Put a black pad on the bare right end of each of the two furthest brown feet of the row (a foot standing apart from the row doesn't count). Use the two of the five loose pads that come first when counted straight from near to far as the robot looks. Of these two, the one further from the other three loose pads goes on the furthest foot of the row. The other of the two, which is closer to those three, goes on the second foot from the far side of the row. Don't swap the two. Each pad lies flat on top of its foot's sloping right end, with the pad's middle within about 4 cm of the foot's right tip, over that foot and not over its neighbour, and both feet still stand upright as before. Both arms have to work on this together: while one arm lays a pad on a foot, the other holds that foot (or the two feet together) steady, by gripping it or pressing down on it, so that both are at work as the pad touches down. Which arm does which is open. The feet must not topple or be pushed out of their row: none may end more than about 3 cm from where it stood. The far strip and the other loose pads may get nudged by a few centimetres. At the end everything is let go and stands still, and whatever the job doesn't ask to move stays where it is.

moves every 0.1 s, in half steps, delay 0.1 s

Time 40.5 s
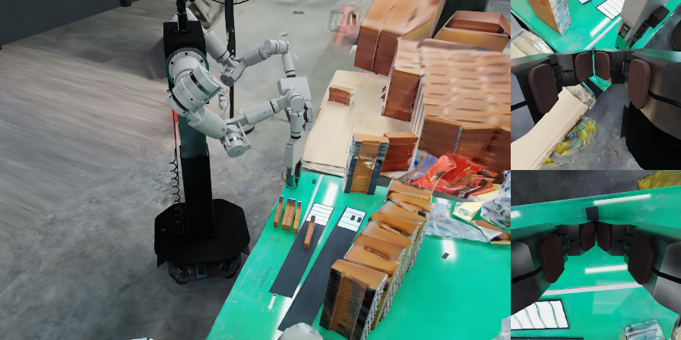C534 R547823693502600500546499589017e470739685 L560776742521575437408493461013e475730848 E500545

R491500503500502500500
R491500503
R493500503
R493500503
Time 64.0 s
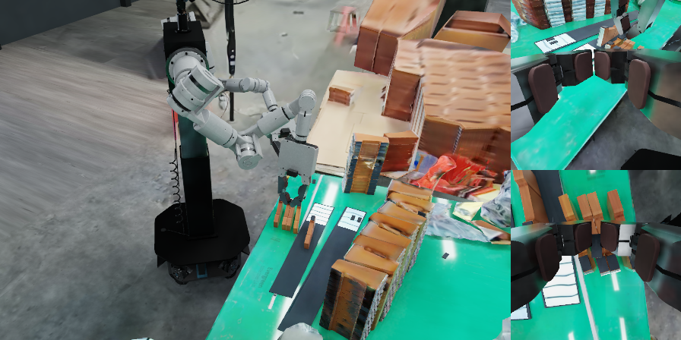C534 R537799631488597478415501553017e488742663 L544786689529548417408492463013e450752830 E500545

R499502486498492502500 L492504476494502499500
R497504483500492500500 L490506474
R497504481500494500500e493502503 L492506474496500497500
R499504482498494502500e495500505 L490504474494500497500
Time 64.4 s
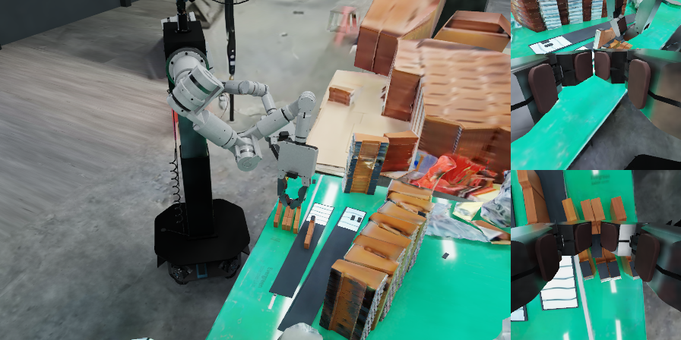C534 R537800628488596477413501549017e487744661 L543787684529545416407492464013e448753828 E500545

R496506487500494502500 L488506474
R497504485500492500500 L490506474496500499500
R498502487 L494504479
R498504487500496500500 L493506481496500499500
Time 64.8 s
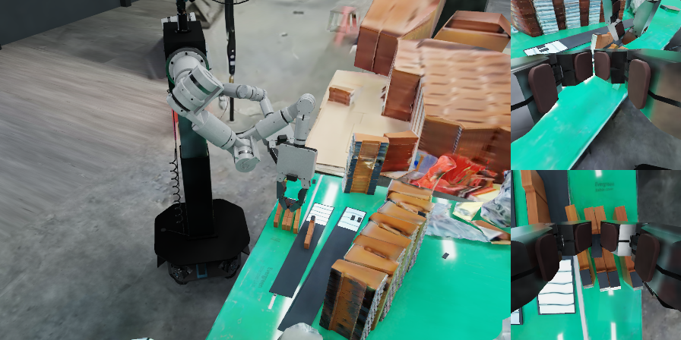C534 R536801625488596476410500544017e486745661 L541788679530542414407492464013e446754825 E500545

R497506485500494502500 L492504476
R495508483500494502500 L490508474496500499500
R497508483500494500500e489504502 L491504472494500499500
R497506483500494500500e487504504 L490506474
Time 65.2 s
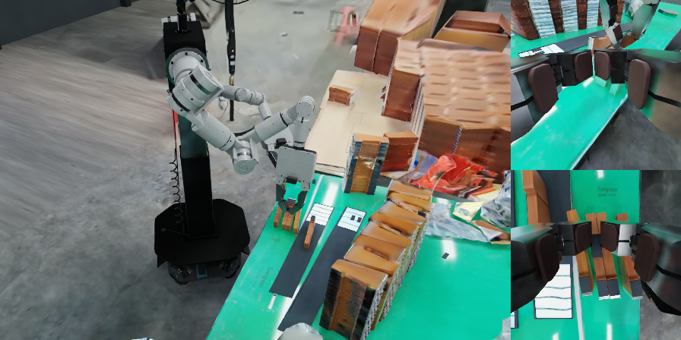C534 R536802621489596475408500540017e485746659 L540789673530539413407492464013e444754823 E500545

R495508485500494500500 L491506472496500499500
R495508483498494500500 L493504472494500497500
R496506487 L493506481
R497504491500498500500 L495506481
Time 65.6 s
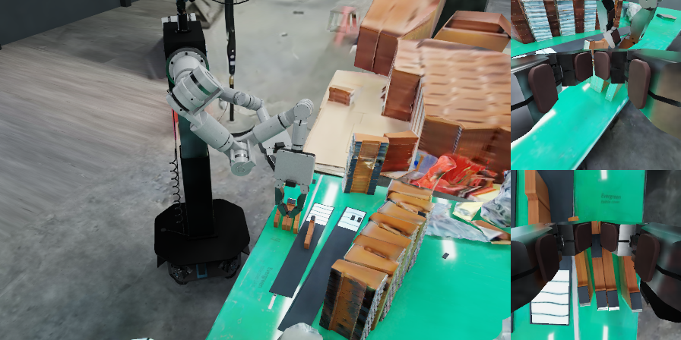C534 R535804618490596474407500536017e483747658 L538790668531536412407492464013e442755820 E500545

R497504491500496500500 L496506475498500500500
R497504491 L497506473
R497504491500496500500 L499508473496500499500
R498504489e495500507 L499506471
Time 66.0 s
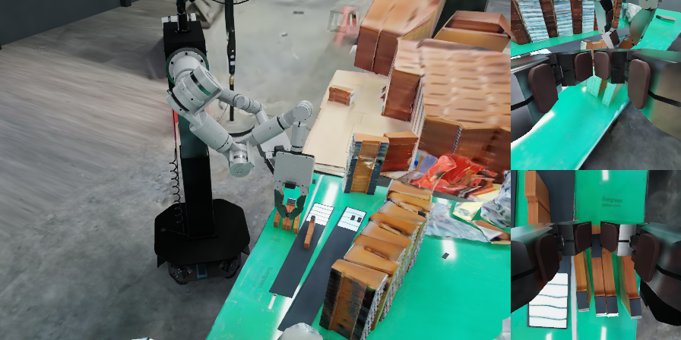C534 R534805616490596474406500534017e482748657 L538792663531535411407491464013e442754816 E500545

R498504489500498500500e494498509 L499510473
R497504493502498500500 L497506473498500500500
R497502493 L498504479
R499500496 L501506482
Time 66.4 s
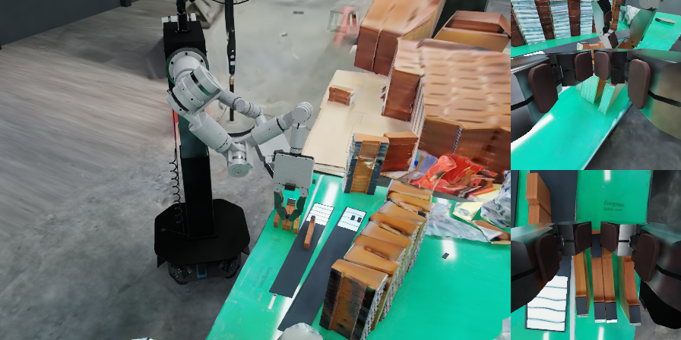C534 R534806614491596474405500532017e481748658 L537793657531533411407491464013e443753812 E500545

L504508480
L504506480
L502504480
L503504482498500500500
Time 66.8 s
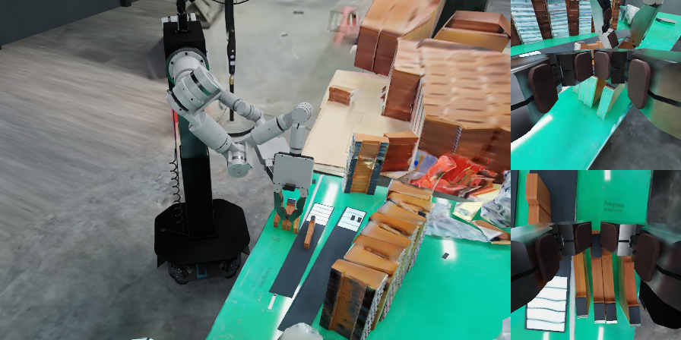C534 R534806614491596474405500532017e481748657 L538795653531533411407491464013e444751809 E500545

L503504484
L502504488
L502502488
L502502488
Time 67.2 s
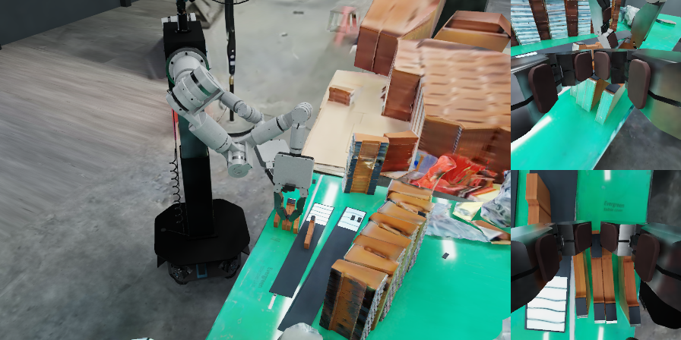C534 R534806614491596474405500532017e481748657 L538796650531532411407491464013e446750807 E500545

L502502490
L502502490
L501502492
L501502494
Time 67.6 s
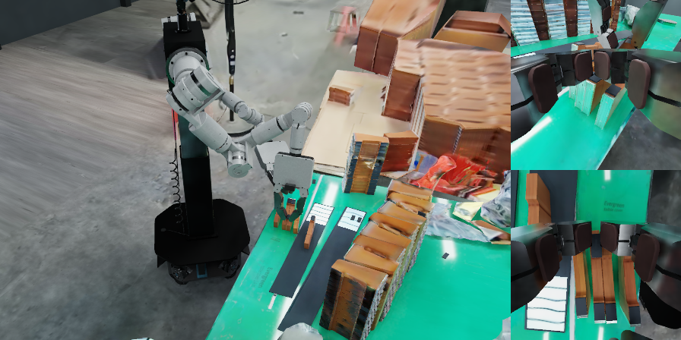C534 R534806614491596474405500532017e481748657 L539797648531532411407491464013e448749806 E500545

L501502494
L501502494
L501500494
L501500494
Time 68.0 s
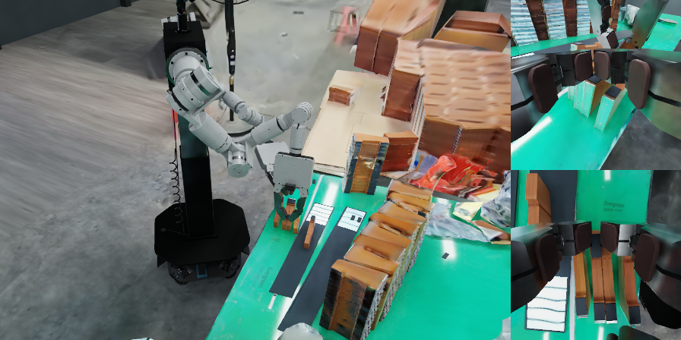C534 R534806614491596474405500532017e481748657 L539797647531532411407491464013e450748806 E500545

L501500494
L501502496
L501502496
L501500496
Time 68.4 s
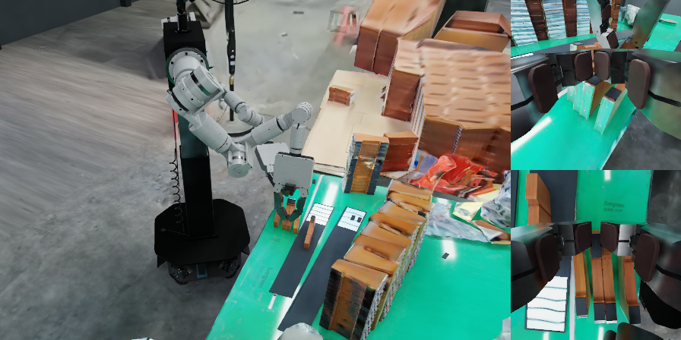C534 R534806614491596474405500532017e481748657 L539797645531532411407491464013e451747806 E500545

L501500496
L501502496
L501502496
L501500496
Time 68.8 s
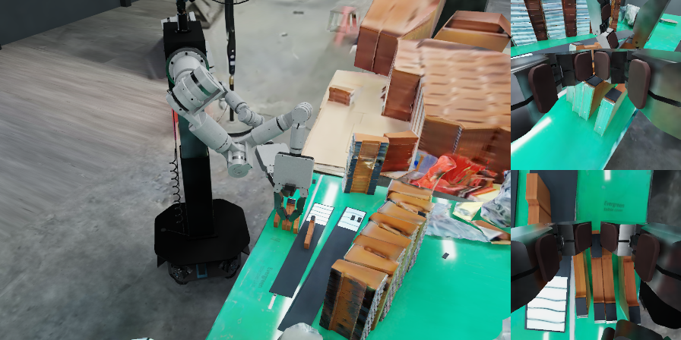C534 R534806614491596474405500532017e481748657 L539798645531532411407491464013e453746806 E500545

L501500494
L501500496
hold
hold
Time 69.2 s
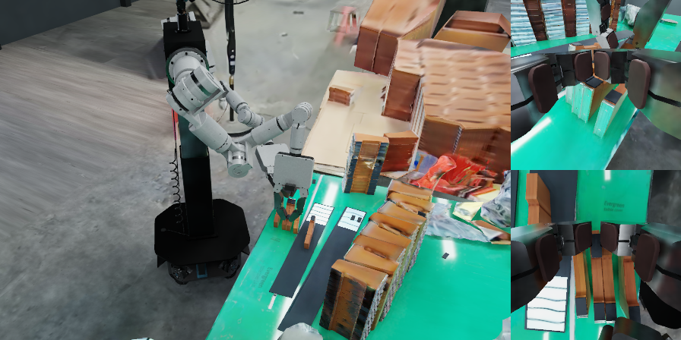C534 R534806614491596474405500532017e481748657 L539798644531532410407491465013e455745806 E500545

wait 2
R500502500 L501504496
R500502500498498500500 L499506494
R500502498 L499506494
L499504494
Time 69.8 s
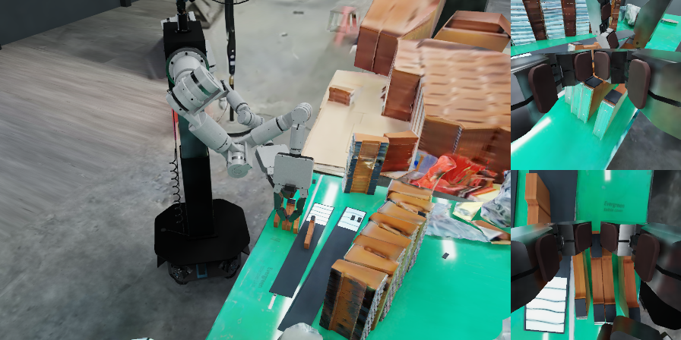C534 R534806614491596474405500531017e481749657 L539799643531532410407491464013e456744806 E500545

L499504496
R500502500500500498500 L498504498
R500506498e499514506 L498508498e500516500
L501504496
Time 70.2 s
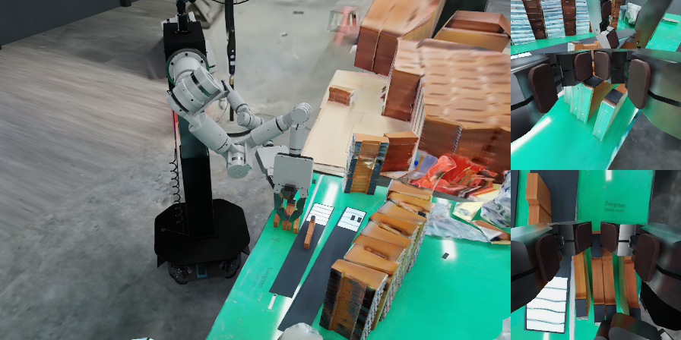C534 R534806614492596473405501531017e481750657 L540799642531532411407491464013e457744806 E500545

R500504500 L501506496
L499506496
R502504500 L498506498
R502506498498500498500 L500506500
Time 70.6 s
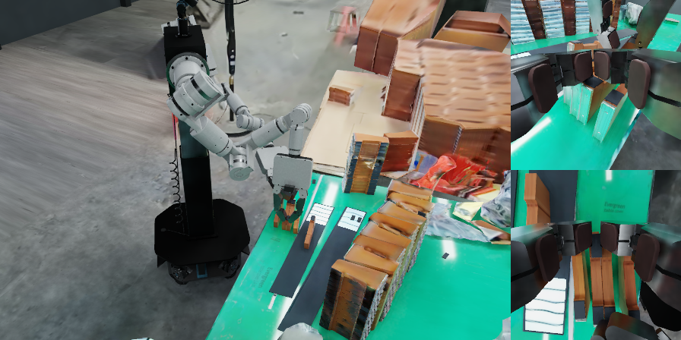C534 R534807614492596474405501531017e482753658 L540800642531532411407491464013e457748806 E500545

R500504498 L500504500
R498504498 L500506500
R500504498498500498500 L500506498
R500504498 L500506498
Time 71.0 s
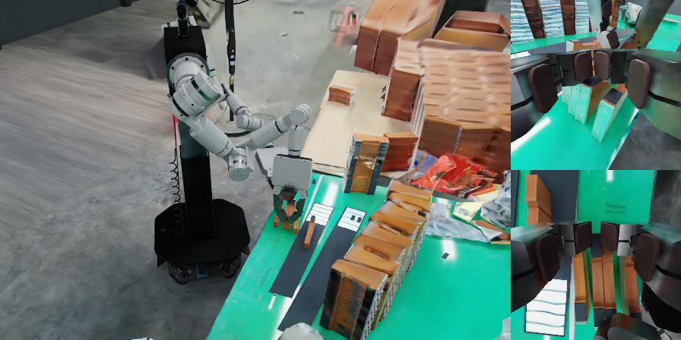C534 R534807613493596473405502531017e482754658 L539801641531532411407491464013e457749806 E500545

R500506498e495506495 L500506500e502500500
R500504498 L500504500
R500504498500500498500 L500504500
hold
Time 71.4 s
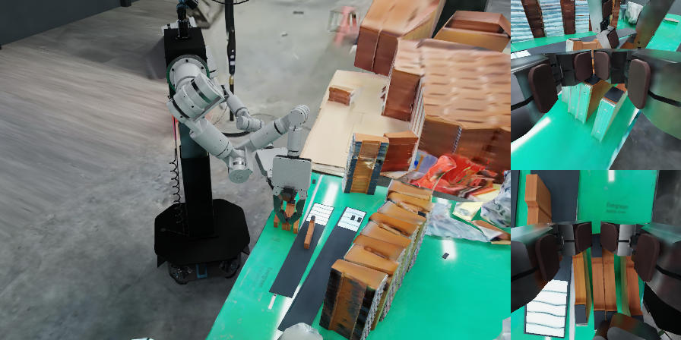C534 R534808613494596472405503531017e481756657 L539802641531532410407491464013e457750806 E500545

hold
hold
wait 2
L500500498
L503500496
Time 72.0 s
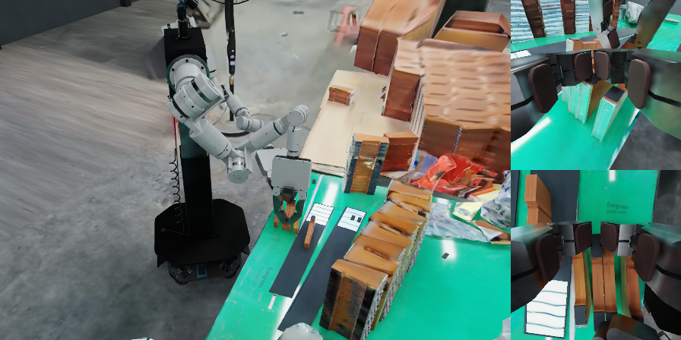C534 R534809613495596473405504531017e481756657 L540802641531532411407491464013e457751806 E500545

L501502494
L501504494
R502504498 L501504496
Re504510501 L503504496e502510500
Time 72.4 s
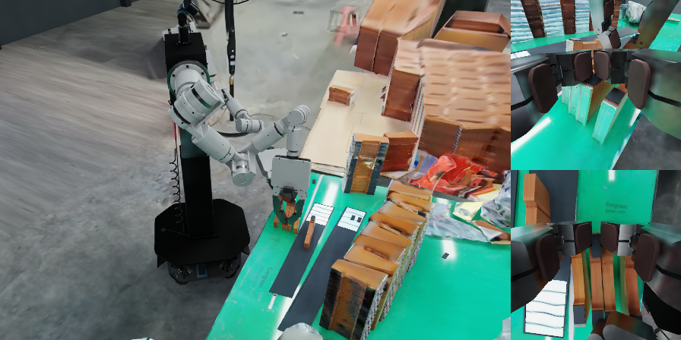C534 R534809613495596473405503531017e485760657 L540802640531532411407491464013e457757806 E500545

L502502498
R502504502e501508496 L500506498e502506500
L500506498
L500506500
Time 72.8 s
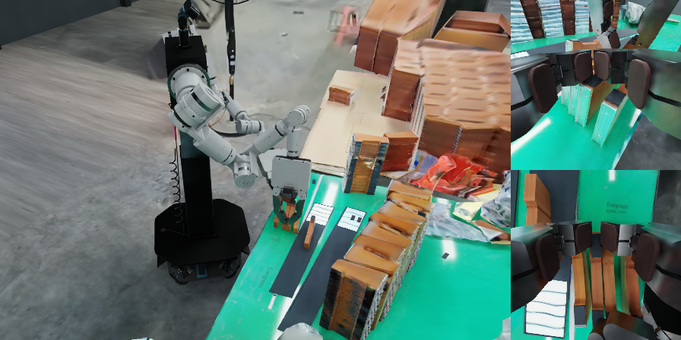C534 R534809613495596473405503531017e487762657 L540802640531531410407491464013e457760806 E500545

R502504498e496502499 L500508500e500500500
Re492496501 L500506500e500490500
hold
Re492494501 Le500490500
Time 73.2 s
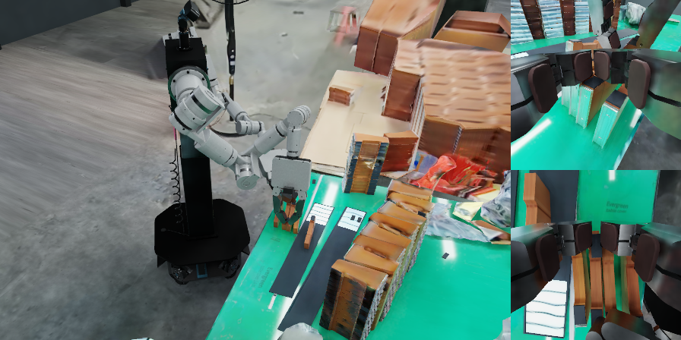C534 R534809613495596473405504531017e489764657 L540802639531531410407492465013e457762806 E500545

Re492494501 Le500490500
Re492494501 Le500490500
R500500498 L498500500
R501500496 L496500501
hold
R498502498 L498500500
R499502496 L498498500
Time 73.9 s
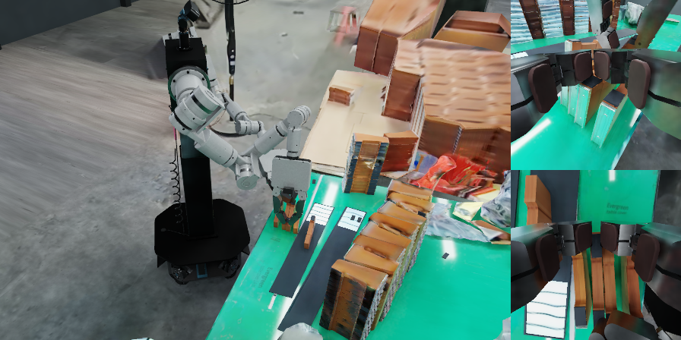C534 R534809612495596472405504531017e489764656 L540802639531531410407491465013e457763806 E500545

L498500502
hold
hold
hold
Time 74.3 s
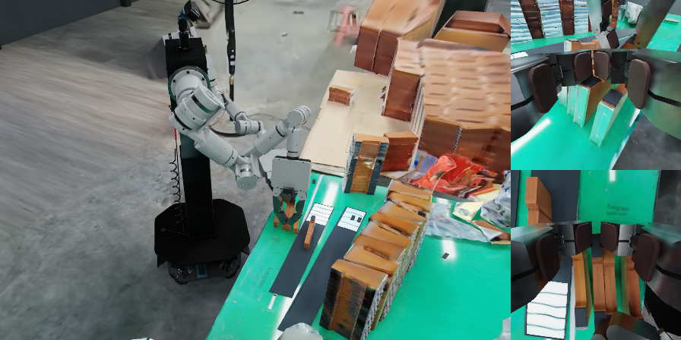C534 R534809612495596472405504531017e489764656 L539802640531531410407491465013e456763806 E500545

hold
R500502500
R500504500
hold
R500504500
R500504500
hold
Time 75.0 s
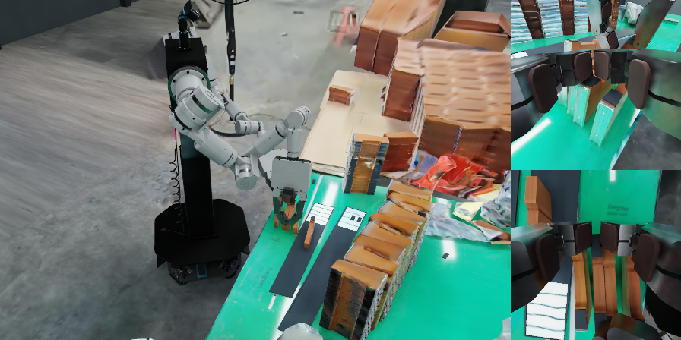C534 R534809612495596472405504531017e488764656 L539802640531531410407491465013e456763806 E500545

R500504500
R500506500
hold
hold
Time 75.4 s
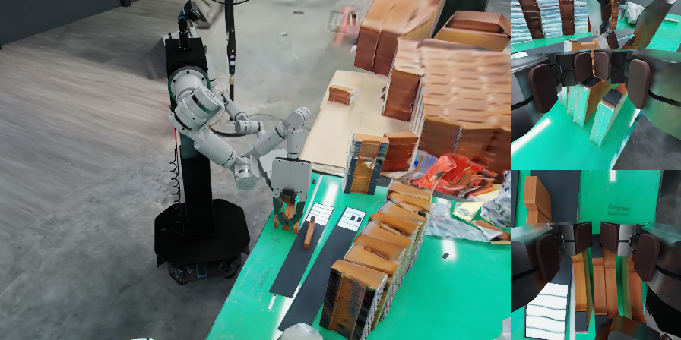C534 R534810611495596472405504531017e488764656 L539802640531531410407491465013e456763806 E500545

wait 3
R500498500
hold
R500498500
R500496500
R500496500498500500507
R500498500498500500507
R500498500
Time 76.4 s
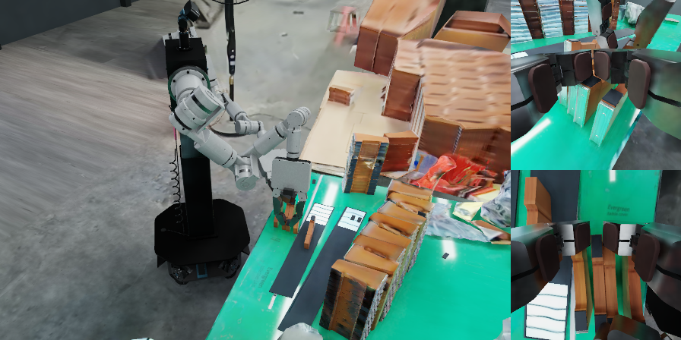C534 R534809611495596472405504531023e488764656 L539802640531531410407491465013e456763806 E500545

hold
R500498500500500500508
R500498500500500500509
hold
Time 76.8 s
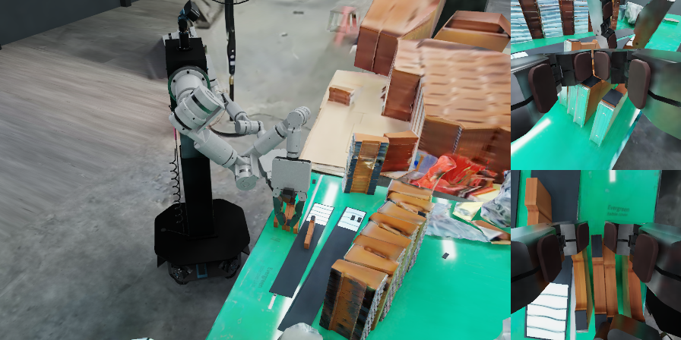C534 R534809611495596472405504531031e488764656 L539802640531531410407491465013e456763806 E500545

hold
hold
hold
hold
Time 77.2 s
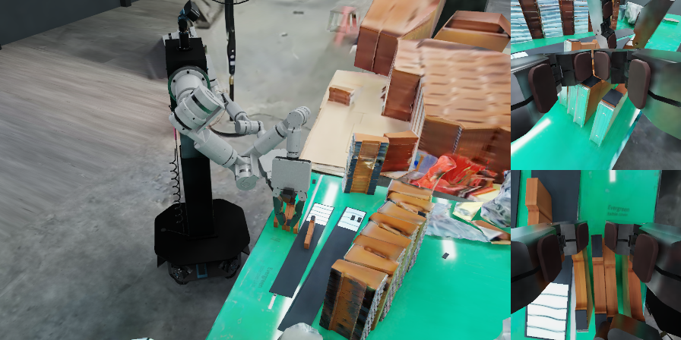C534 R534809611495596472405504531032e488764656 L539802640531531410407491465013e456763806 E500545

hold
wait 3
R500488500 L500488500
R500476500 L500476500
R502478500 L500474498
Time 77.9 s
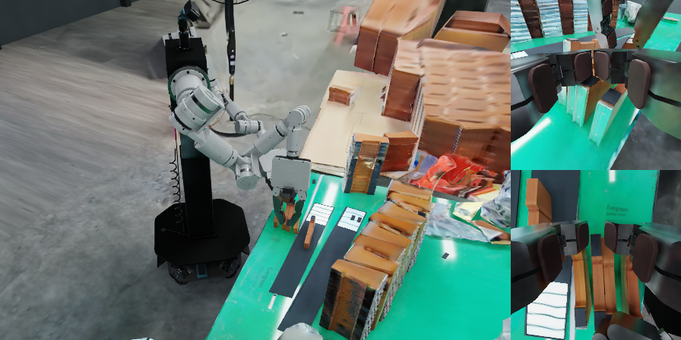C534 R534807612495596472405504531031e489764656 L539801640531532410407491465013e456763806 E500545

R502480502 L503478507
R503478507 L503478515
R505476507502500498500 L505476515502500500500e485508495
R503476507 L507478516e482508489
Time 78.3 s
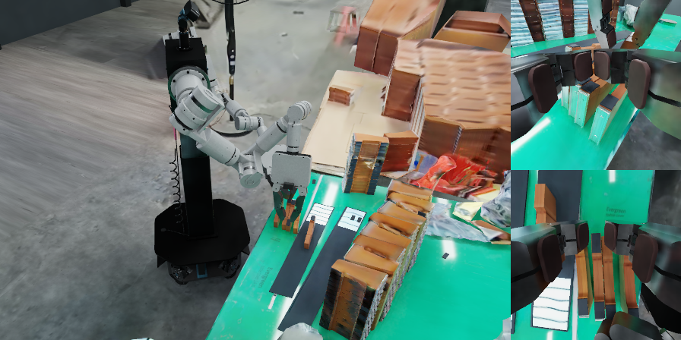C534 R534803613495596472405504531031e493761656 L539797642531533411407491465013e456764807 E500545

R501484504 L504480511
R504492511e507488519 L505490515502500500500
R505494517504498501500e504488523 L508494524506500501500
R504496521 L510492526
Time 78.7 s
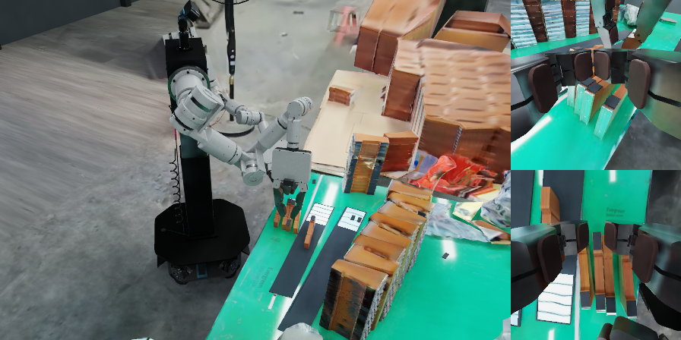C534 R535799614496596473405504531031e495759658 L540794645530535411407491465013e454765807 E500545

R507496519 L510490524502500500500
R505496519502500498500 L510494526504500501500e499502504
R505494519504500499500 L510492526504500501500e498502502
R505494519 L510494526504500503500
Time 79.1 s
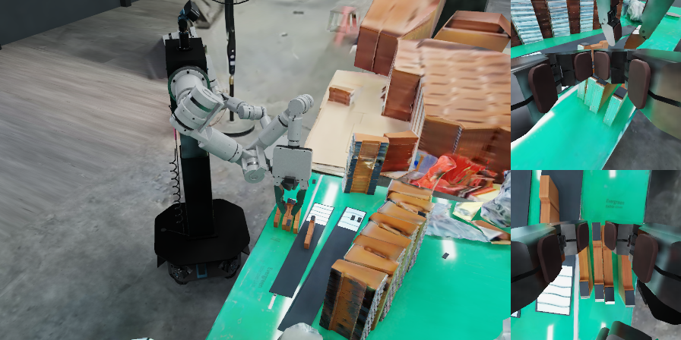C534 R536798618496597475405504530031e496757660 L542793651530538412407492464013e456765810 E500545

R505496517502500500500 L507494519
R505498517504498501500 L508492522504500501500
R506500521 L508494526
R506500523504500499500 L510490524504500501500
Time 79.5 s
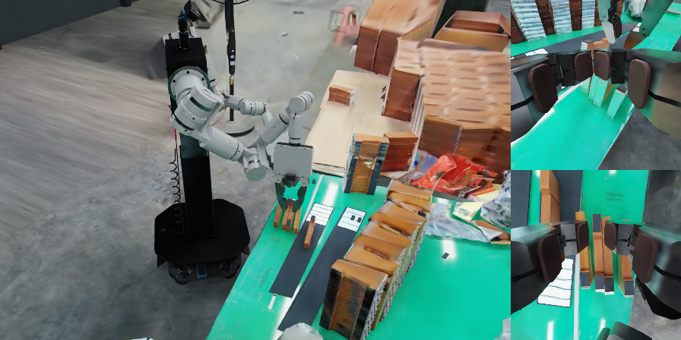C534 R537797621496597477405503530031e497756662 L543792656529540413407491465013e457764812 E500545

R506500523 L510494526
R506500521504498499500 L512492526504500501500
R504500523 L510494526
R506500523504500501500 L510490526504500501500e505498509
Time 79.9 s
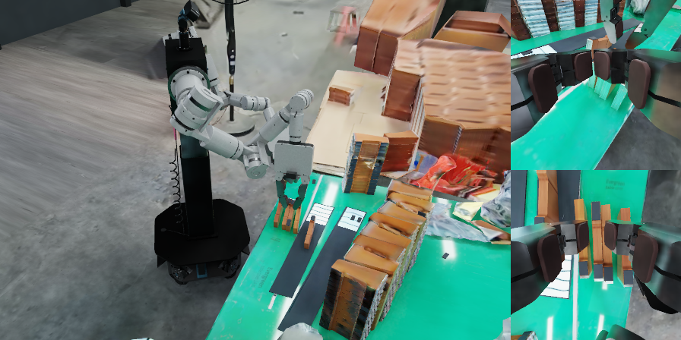C534 R538797626496598480404503530031e497754665 L545791661529543415407491464013e459763815 E500545

R505500519 L508494522
R505500519502498498500 L509492520502500500500
R506500521504498499500 L508494524504500501500
R506500523 L510494526
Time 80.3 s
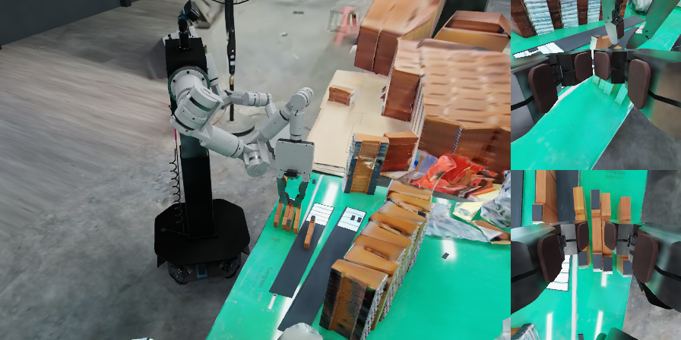C534 R539797631497598482404502529031e497753667 L546790666528546416407491464013e461763817 E500545

R506500523504500501500 L510492526504500501500
R506500523 L511492528
R506500521502498498500 L510490526504500501500
R506500523504498499500e500502498 L510494526
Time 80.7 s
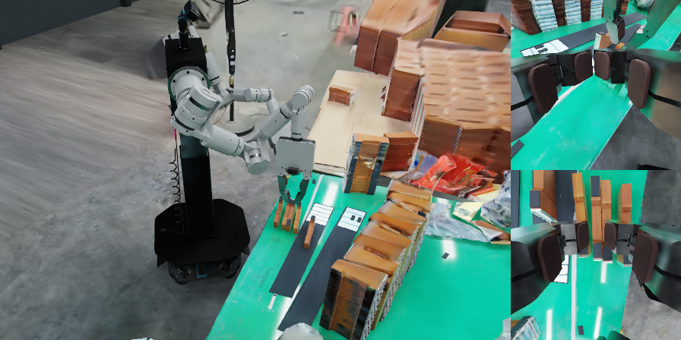C534 R540797635497599484404501529031e497752669 L548789672528548417407492464013e463762820 E500545

R505500519e503502494 L509494520504500501500
R505500515502500500500 L508496522
R504500521504498499500 L510492524504500501500
R504500523 L510492526
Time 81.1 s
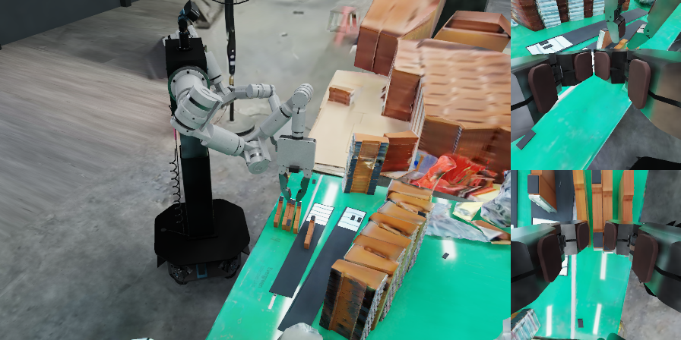C534 R541797640497599487404501528031e497751670 L550788677527551419407492464013e466760822 E500545

R506500523502500500500 L510490526504500501500
R506500521504500501500 L510494526
R506500521504498499500 L510492526504500501500
R506500523 L510494526
